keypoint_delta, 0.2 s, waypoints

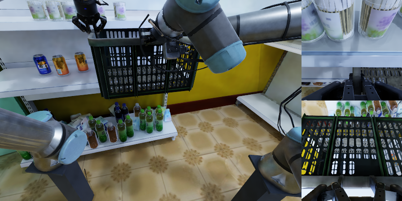R 15 115 559, -22 46 86, -97 -1 -24, 62. L -256 115 685, -14 86 50, 97 2 24, 17. Camera 1086, 0 57 82, 100 0 0

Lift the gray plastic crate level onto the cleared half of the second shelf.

R504515501495490503503490505 L500500500483500496516501504
